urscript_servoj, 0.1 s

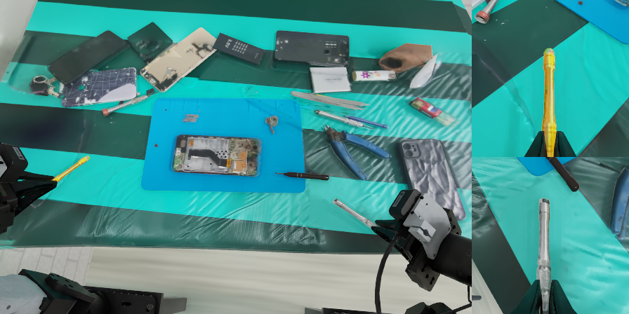R joints -43 71 20 -48 -47 -105, 162 -213 32, 42 61 -68, 84 -54 4, 9. L joints 62 98 46 -58 45 114, 193 340 45, 52 -55 -66, -70 -71 4, 8. Camera 50 -10 566, 38 6 -92, 8 -100 -3
servoj([-0.7533, 1.2476, 0.3551, -0.8363, -0.8140, -1.8378]) # right
rq_move(232) # right
servoj([1.0865, 1.7062, 0.7953, -1.0074, 0.7927, 1.9900]) # left
rq_move(234) # left

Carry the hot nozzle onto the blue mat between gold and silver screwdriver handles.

servoj([-0.7577, 1.3068, 0.3166, -0.8005, -0.8359, -1.8517]) # right
rq_move(255) # right
servoj([1.1121, 1.7410, 0.7454, -0.9145, 0.8147, 2.0142]) # left
rq_move(255) # left
